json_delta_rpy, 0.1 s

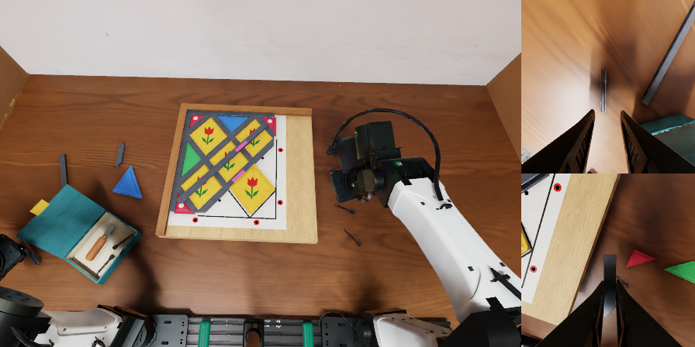R 323 -199 129, 35 11 -93, 33 -95 1, 14. L 156 550 70, 32 17 -93, 74 -66 14, 33. Camera 48 -1 751, 43 -1 -90, 1 -100 2

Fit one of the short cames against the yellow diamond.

{"right": {"position": {"x": 3.2, "y": 7.4, "z": -0.1}, "rotation": {"roll": 0.1, "pitch": 0.2, "yaw": 0.9}, "grip": 0.00}}
